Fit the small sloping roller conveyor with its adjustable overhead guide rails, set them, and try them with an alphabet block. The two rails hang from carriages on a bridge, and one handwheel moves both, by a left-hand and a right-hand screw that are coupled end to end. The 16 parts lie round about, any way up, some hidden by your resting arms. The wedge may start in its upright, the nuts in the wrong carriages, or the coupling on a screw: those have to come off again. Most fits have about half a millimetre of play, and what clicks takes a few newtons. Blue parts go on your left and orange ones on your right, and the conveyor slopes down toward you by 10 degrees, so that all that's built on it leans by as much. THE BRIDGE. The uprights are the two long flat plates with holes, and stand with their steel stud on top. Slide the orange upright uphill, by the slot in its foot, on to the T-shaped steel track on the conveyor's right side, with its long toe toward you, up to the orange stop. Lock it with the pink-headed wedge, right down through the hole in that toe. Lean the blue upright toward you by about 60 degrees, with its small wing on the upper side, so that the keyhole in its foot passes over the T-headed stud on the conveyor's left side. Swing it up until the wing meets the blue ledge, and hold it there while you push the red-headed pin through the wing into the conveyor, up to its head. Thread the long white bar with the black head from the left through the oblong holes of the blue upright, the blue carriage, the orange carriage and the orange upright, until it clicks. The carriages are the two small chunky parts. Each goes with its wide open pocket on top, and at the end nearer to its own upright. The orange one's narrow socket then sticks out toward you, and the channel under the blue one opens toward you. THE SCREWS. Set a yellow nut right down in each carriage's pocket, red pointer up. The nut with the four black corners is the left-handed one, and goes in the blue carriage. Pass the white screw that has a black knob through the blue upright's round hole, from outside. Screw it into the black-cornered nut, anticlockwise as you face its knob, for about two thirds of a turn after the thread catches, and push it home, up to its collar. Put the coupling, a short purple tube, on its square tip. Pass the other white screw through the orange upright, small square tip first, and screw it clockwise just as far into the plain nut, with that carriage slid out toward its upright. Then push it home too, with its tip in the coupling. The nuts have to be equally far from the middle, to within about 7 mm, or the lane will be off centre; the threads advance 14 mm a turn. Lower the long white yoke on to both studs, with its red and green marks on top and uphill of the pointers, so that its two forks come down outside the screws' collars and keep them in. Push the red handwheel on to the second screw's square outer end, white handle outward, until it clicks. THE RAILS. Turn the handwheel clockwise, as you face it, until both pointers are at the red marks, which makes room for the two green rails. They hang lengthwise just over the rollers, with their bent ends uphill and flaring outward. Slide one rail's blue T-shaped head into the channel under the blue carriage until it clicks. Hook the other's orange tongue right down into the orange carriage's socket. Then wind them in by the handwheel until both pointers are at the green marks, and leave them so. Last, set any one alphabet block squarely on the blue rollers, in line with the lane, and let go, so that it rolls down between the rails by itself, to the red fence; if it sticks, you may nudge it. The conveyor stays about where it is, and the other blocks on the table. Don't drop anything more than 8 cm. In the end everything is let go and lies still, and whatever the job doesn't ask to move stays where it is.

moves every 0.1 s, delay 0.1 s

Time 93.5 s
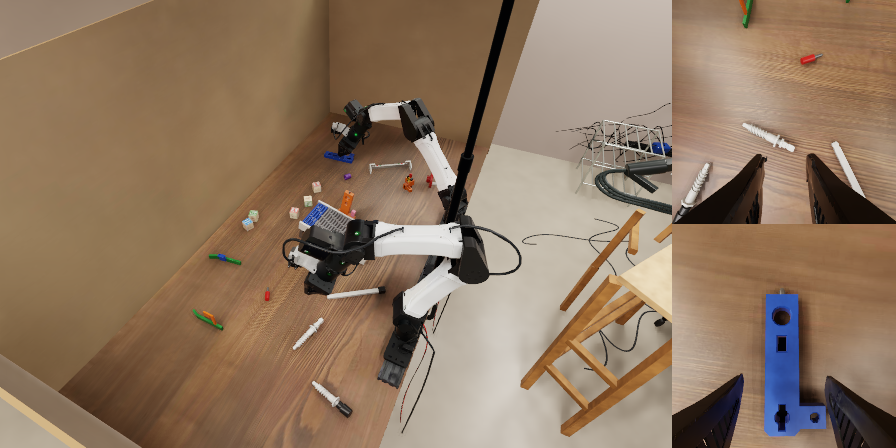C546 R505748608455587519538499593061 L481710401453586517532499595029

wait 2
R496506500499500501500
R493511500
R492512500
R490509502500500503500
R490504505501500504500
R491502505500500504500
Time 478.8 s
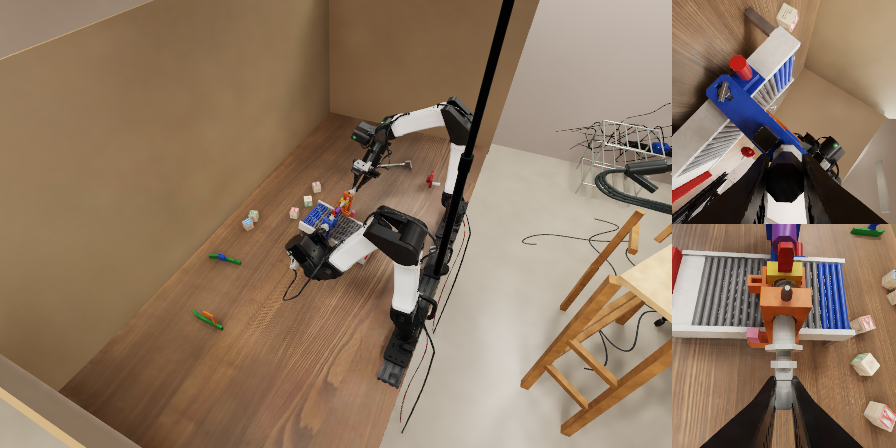C546 R515725516453575454416477549012 L487724464503526597456414524022

L497499508500504502490
L498500510500502501490
L501500511500503500490
L502499510501504500490
L504499509501505499490
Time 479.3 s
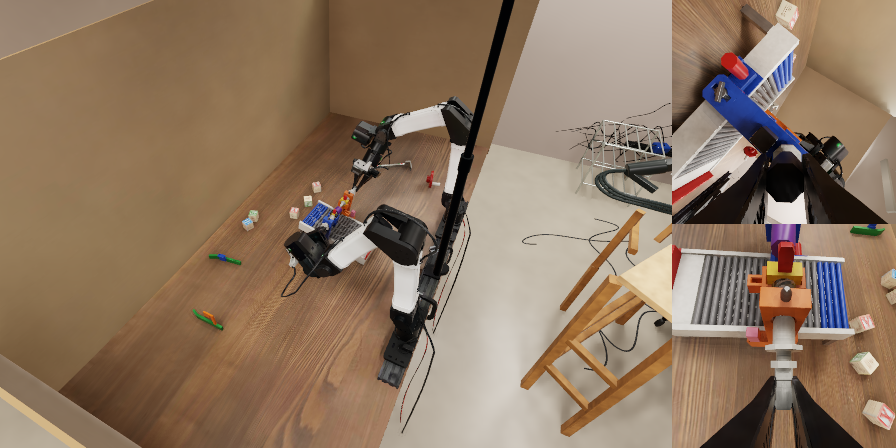C546 R515725516453575454416477549012 L487724465504526596458413525022

L503499508501504499490
L502499508501504499490
L502499507501504499490
L502499507501504499490
L502499507501504499490
L502499507501504499490
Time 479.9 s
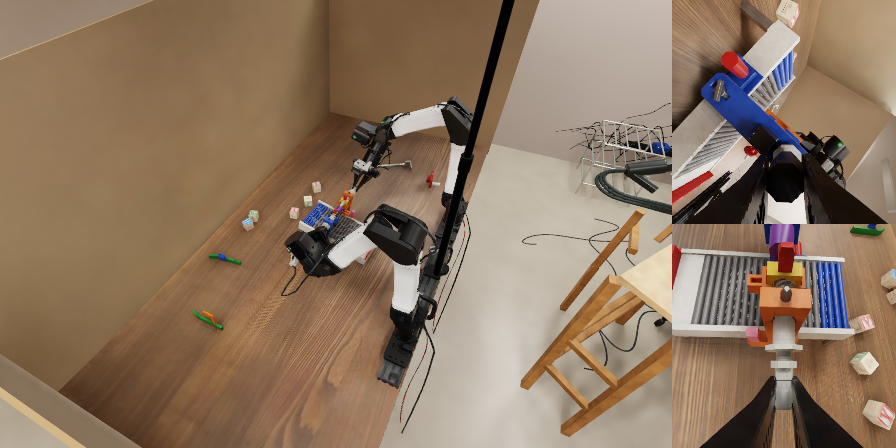C546 R515725516453575454416477549012 L488724466505526596458413526022

L501499505501503499490
L502499504501503499490
L502499504
L502499504
L502499504
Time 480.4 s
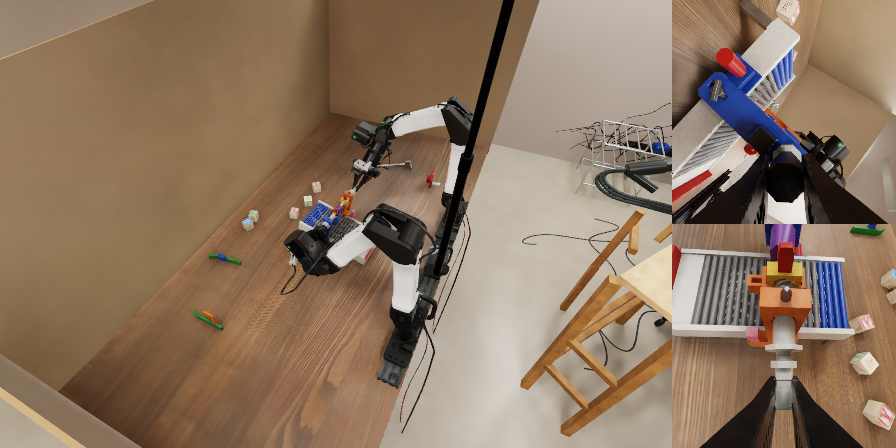C546 R515725516453575454416477549012 L488724466505526596457413526022

L502499503
R500499497502500499490 L502499503
R499499496504500498490 L502499503
R498497495504501499490 L502499504
R497495495504501499490 L502499503
R496496494 L503500503
